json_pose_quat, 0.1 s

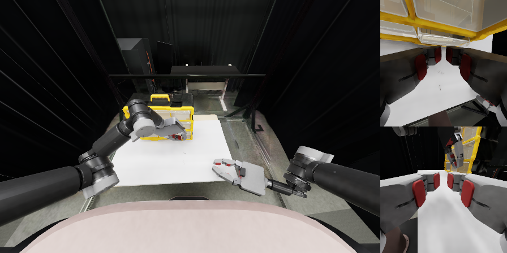R 323 -145 56, 36 93 -4, 93 -36 0, 25. L 503 48 73, 31 -31 -90, -2 -95 33, 19. Base. Camera 78 -1 680, 66 -1 -75, -1 -100 0
{"right": {"position": [0.323, -0.145, 0.056], "rotation": [0.391, -0.596, -0.407, -0.571], "gripper": 0.025}, "left": {"position": [0.503, 0.048, 0.073], "rotation": [0.164, 0.974, 0.018, 0.154], "gripper": 0.019}, "base": [0.000, 0.000, 0.000]}

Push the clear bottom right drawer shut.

{"right": {"gripper": 0.024}, "left": {"position": [0.504, 0.047, 0.073], "rotation": [0.166, 0.974, 0.015, 0.152]}}
